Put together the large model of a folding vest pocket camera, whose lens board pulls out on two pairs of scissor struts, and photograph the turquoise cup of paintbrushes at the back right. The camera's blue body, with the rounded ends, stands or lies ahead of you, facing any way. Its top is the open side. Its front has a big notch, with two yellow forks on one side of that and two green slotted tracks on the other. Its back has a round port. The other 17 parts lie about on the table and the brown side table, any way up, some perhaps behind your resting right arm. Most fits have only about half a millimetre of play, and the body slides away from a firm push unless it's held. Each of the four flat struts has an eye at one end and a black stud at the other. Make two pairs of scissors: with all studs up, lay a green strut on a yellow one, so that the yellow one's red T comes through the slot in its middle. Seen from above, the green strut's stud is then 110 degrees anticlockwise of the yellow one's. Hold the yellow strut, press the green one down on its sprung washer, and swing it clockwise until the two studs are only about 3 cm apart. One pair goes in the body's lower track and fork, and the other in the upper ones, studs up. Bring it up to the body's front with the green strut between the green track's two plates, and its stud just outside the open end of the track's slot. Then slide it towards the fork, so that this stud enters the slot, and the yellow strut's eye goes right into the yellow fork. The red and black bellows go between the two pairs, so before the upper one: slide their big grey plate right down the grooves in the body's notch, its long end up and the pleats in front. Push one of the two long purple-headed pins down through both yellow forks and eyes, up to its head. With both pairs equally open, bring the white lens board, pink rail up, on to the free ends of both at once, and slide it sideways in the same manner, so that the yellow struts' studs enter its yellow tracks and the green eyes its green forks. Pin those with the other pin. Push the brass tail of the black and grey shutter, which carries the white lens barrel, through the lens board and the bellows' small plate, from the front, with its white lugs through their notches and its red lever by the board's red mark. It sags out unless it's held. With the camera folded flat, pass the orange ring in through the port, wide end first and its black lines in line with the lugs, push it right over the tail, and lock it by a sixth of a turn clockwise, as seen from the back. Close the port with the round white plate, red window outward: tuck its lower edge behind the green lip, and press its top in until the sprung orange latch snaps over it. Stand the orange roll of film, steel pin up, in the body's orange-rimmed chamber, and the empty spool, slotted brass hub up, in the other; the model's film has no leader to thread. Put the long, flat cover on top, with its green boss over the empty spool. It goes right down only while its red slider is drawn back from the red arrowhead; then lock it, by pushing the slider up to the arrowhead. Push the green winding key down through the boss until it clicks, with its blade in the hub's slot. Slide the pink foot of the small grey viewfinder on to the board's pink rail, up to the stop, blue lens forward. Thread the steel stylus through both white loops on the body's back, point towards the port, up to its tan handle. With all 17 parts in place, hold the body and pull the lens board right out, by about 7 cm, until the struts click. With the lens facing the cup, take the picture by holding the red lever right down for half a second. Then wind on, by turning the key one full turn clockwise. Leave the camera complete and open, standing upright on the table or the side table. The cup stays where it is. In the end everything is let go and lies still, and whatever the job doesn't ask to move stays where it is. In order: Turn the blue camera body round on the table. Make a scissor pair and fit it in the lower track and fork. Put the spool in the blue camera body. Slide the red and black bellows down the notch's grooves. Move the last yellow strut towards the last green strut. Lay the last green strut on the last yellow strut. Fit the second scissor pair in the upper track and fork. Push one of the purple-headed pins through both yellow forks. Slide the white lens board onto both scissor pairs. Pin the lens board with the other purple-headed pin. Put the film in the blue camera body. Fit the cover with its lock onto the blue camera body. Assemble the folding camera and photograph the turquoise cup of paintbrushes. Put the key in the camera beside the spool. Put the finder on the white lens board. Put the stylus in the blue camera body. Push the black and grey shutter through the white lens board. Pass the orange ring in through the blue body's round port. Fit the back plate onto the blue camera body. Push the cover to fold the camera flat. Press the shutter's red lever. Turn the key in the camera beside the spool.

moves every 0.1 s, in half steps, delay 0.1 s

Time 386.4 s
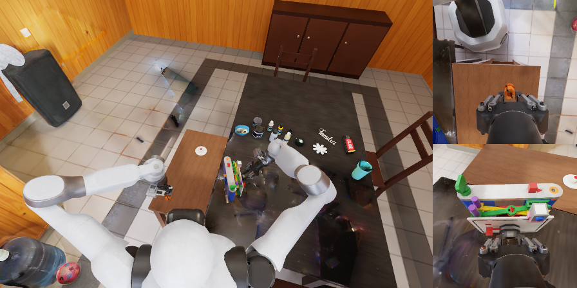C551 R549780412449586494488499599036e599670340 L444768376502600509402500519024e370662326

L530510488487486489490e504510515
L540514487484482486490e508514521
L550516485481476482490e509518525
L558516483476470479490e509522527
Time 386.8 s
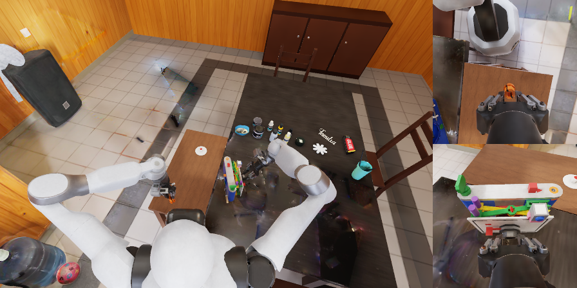C551 R549780412449586494488499599036e599670340 L451771373510599499401510507024e371664329

L564512485472468479490e512526530
L571510487470464479490e513530534
L578508492467460478490e513534534
L583506493463458477490e513538534
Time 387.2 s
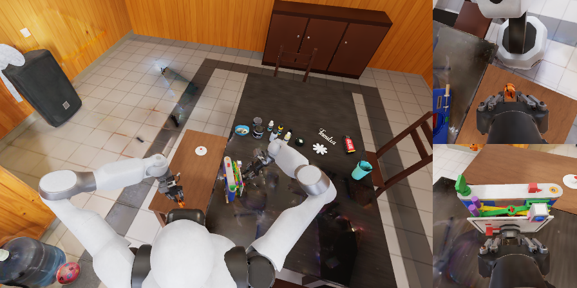C551 R549780412449586494488499599036e599670340 L465773368528594483405524478024e373669335

L585502500461456477490e516542535
L587498508459452478490e515546533
L589496516455450479490e515552533
L587494523453450479490e517556533
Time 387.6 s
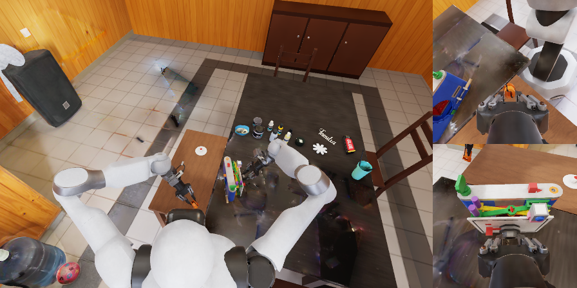C551 R549780412449586494488499599036e599670340 L483773368551580470424526441024e376678341

L582494530451450480490e518558528
L576494538447450481490e517560526
L570496546445452481490e519564524
L563498552446452483490e518564520
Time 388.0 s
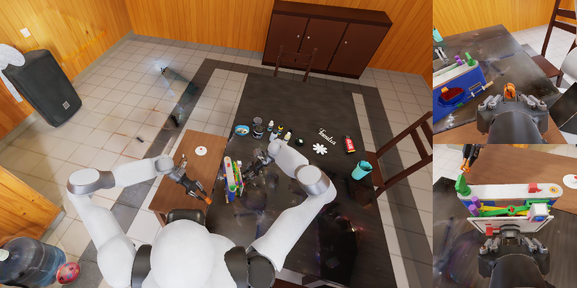C551 R549780412449586494488499599036e599670340 L500771373573559466454507412024e380689347

L557502557445454486490e519564516
L548504558445456486490e518566514
L541508560444458484490e517566510
L532512560446462485490e518564506
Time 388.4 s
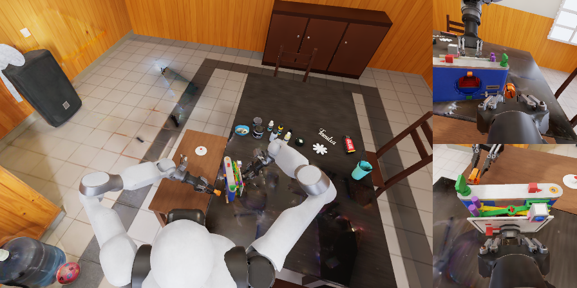C551 R549780412449586494488499599036e599670340 L512770384589536474484471406024e383702350

L526518559447466487490e518562504
L520516559449468487490e516558500
L512522555453470486490e514554496
L507522550457472486490e513550494
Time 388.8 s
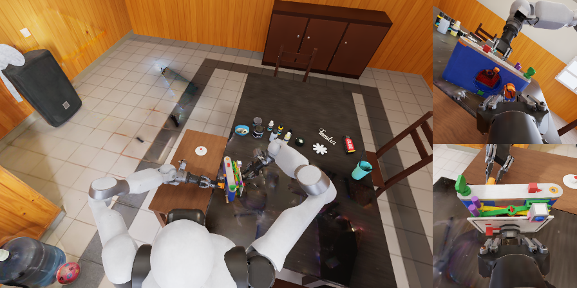C551 R549780412449586494488499599036e599670340 L516772396597519486501438421024e386714350

L503524543462476487490e511544495
L501520537466482488490e511538495
L500520531471484491490e511534495
L499512527477488492490e507526494
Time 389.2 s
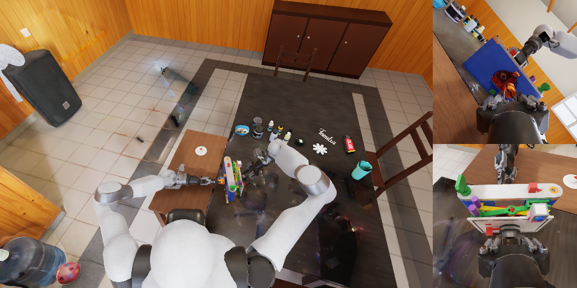C551 R549780412449586494488499599036e599670340 L517777405600508498506419442024e389722349

L498510517484492494490e505520495
L501504510493494496490e503512497
L502500506e499504498
L502496501
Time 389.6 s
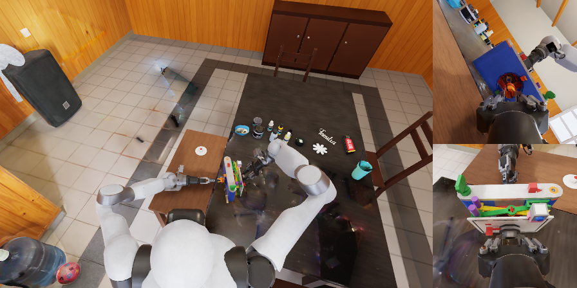C551 R549780412449586494488499599036e599670340 L516779408600505503506414450024e389726349

L502496501
hold
L502496499
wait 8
L505500503
L511500503
L513500503
L507500502
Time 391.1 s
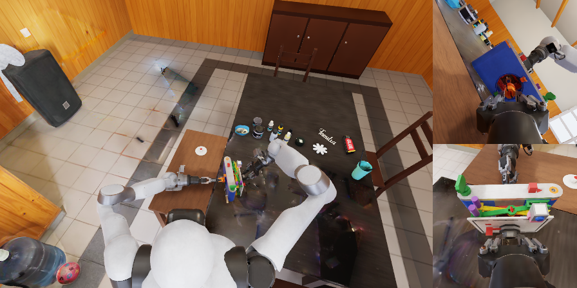C551 R549780412449586494488499599036e599670340 L518778408600504503506414450024e390726349

hold
L501502502
L502502501
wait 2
L507500502
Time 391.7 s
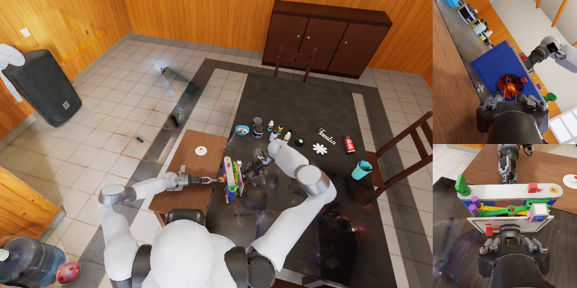C551 R549780412449586494488499599036e599670340 L519779408600505504506414450024e391727349

L513500503
L515498502
L515500502
L515500502
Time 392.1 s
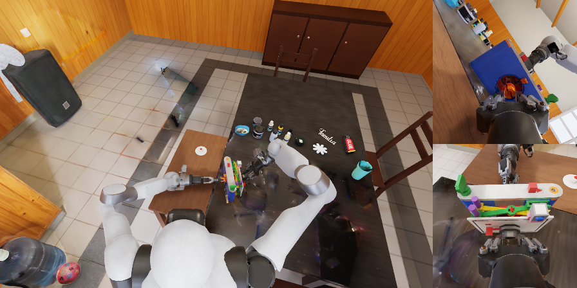C551 R549780412449586494488499599036e599670340 L521779408600505504506414450024e392727350

L515500502
L511500501
L513500501
L515500502
